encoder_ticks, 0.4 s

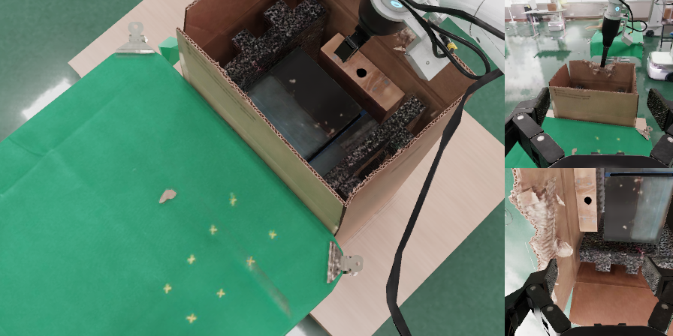R joints 137 -40 -135 49 -71 -67 -97, 449 -547 237, 18 -16 -97, 1 99 -16, 90. L joints -61 35 17 -74 42 84 -10, 381 54 486, 20 -97 -13, -98 -19 -5, 99. Camera 198 -79 1228, 21 -19 -96, -67 -74 0
3609,1593,517,2606,1242,1285,940,90,1352,2450,2237,1210,2530,3002,1932,99

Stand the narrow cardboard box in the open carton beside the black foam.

3625,1603,533,2620,1223,1264,947,91,1352,2450,2237,1210,2530,3002,1932,99
